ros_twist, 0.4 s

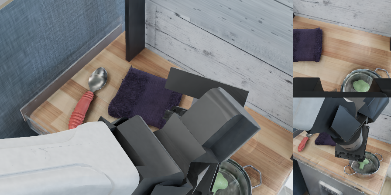R 254 -45 38, 64 16 -75, 25 -97 1, 28. Camera 9 -160 588, 46 36 -81, 62 -79 0

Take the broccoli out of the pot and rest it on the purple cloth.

twist: {linear: {x: -0.018, y: -0.064, z: 0.065}, angular: {x: 0.00, y: 0.25, z: 0.17}}
gripper: {position: 0.044}
